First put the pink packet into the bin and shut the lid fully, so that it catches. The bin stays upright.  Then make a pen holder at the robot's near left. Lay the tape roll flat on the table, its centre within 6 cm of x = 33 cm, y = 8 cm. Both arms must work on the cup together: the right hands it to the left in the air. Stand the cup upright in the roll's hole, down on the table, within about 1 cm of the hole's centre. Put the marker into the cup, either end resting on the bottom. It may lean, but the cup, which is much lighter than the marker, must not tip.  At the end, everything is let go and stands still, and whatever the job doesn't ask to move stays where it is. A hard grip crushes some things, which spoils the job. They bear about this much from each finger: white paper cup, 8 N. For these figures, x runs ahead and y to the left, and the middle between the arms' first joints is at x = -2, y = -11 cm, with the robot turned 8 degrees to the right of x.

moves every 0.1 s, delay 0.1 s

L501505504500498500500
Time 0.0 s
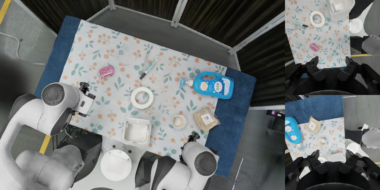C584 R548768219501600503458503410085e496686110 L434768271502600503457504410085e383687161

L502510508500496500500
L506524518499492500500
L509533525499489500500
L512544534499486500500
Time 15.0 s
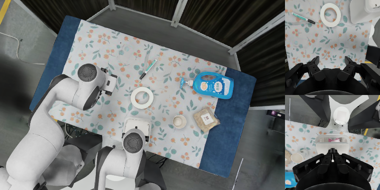C584 R492798227500600500401500513002e483687119 L451797291500600500471500404080e406678196

R499520494
R499514498
R499513498
R499508498
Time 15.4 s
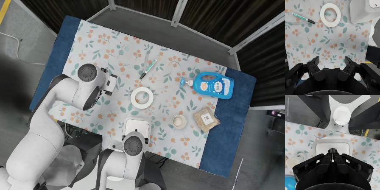C584 R492805225500600500401500513002e484686120 L451797291500600500471500404080e406678196

R499505498
R499502498
R499498498
R499489498
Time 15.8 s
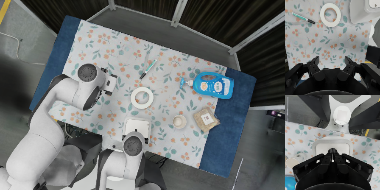C584 R492805225500600501401500513002e484686120 L451797291500600500471500404080e406678196

R499480498
R500480498
R500487498e493507489
R500496499e495503497
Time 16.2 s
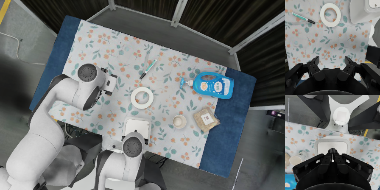C584 R492799225500600500401500513002e483688116 L451797291500600500471500404080e406678196

hold
hold
hold
hold
R506500501500499500540 L506504500500497500475
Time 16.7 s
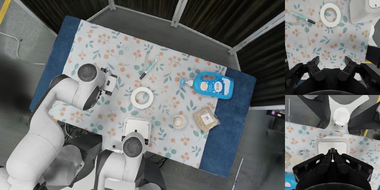C584 R492798225500600500401500513002e482689115 L451797291500600500471500404080e406678196

R513500504500497500540 L511508500500495500475
R530501510500494500540 L526518500500489500478
R540502515500491501540 L535524501500484500486
R553506520500488501540 L548532501500480500495
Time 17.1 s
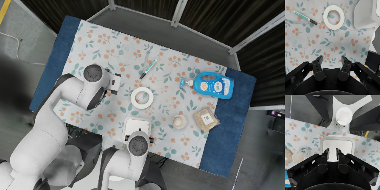C584 R502799228500600500400500505033e484686122 L460803290500600500486500401055e408680204

R558508522500485500540 L552536502500477500500
R560514523500485500540 L555538502501477500500
R559517522499485500534 L555537503501477500500
R558521522500485500525 L548532503501479501500
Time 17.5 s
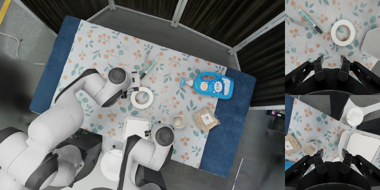C584 R523803235500600500401500485065e492681137 L479817290501600500516499401055e413684222

R557524522500486500515 L541527503500482501500
R548525519500487500506 L527518502501488501500
R541524516500489500500 L517511502501493500500
R527515511500492499500 L505504501501496500500
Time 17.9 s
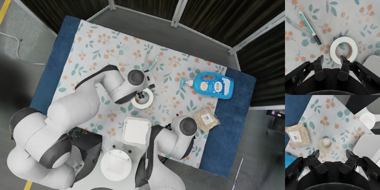C584 R544813243499600500406499466085e510679155 L494827291500600500537500407055e420692235

R517509507500495499500
R506503503
R502501502
hold
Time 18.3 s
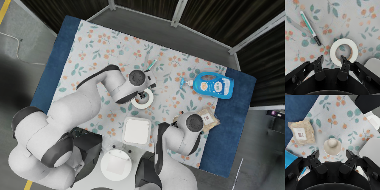C584 R550816245500600500408500460085e517680161 L495828291500600500540500408055e421693235

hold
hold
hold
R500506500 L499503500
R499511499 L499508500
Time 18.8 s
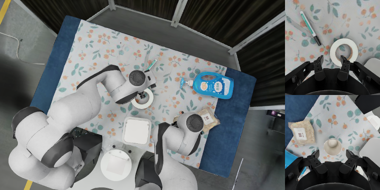C584 R550816245500600500408500460085e518680161 L495828291500600500540500408055e422693235

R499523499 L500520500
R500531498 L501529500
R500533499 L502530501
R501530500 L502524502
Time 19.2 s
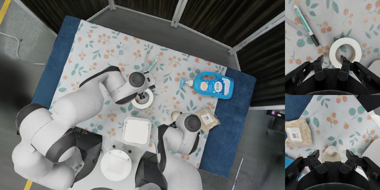C584 R550826245499600500408499460085e524682166 L494836290500600500540500408055e423696239

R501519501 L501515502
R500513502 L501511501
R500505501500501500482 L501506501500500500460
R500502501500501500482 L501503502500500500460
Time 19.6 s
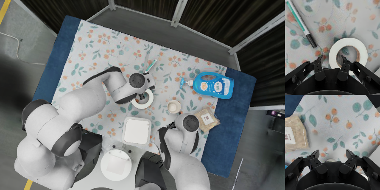C584 R550834245500600500408500460083e531685171 L494842291500600500540500408053e426700242

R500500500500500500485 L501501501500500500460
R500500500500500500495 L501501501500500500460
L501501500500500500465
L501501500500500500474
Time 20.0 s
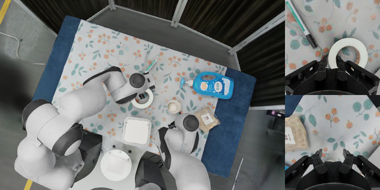C584 R550834245500600500408500461067e531686171 L495842291500600501540500408025e426700242

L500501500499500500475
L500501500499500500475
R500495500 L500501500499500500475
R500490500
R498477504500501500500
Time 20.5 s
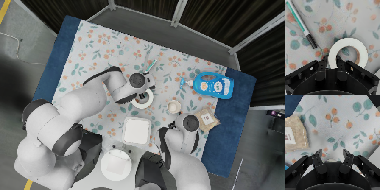C584 R550833245500600500408500461067e530685171 L495842291500600500540500408024e426700242

R496468508500503500500
R490467525499509500518
R485473539499514500518
R484483543499514501515
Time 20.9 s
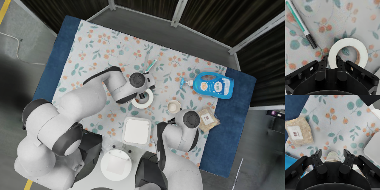C584 R548821252500600500405500470074e524683167 L495842291500600500540500408024e426700242

R488489535500512501506
R495493520500508500500
R496495514499505499500
R498498505
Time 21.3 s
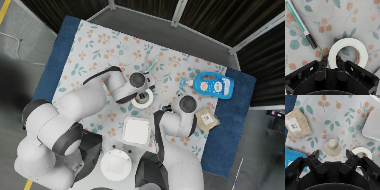C584 R543817265500600500401500485085e526684171 L495842291500600500540500408024e426700242

R500500502
hold
hold
hold
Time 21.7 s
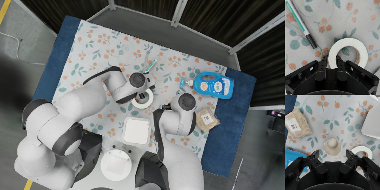C584 R543817266500600500401500486085e527685172 L495842291500600500540500408024e426700242

hold
R500505500
R500510500
R501523500
R501531500
R501533501
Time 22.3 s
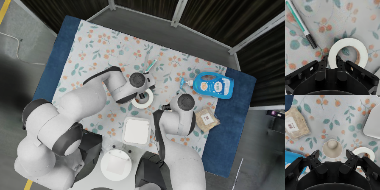C584 R543822265500600499401500486085e529687175 L495842291500600500540500408024e426700242

R501529501
R502518502
R501513501
R501506501501500500482
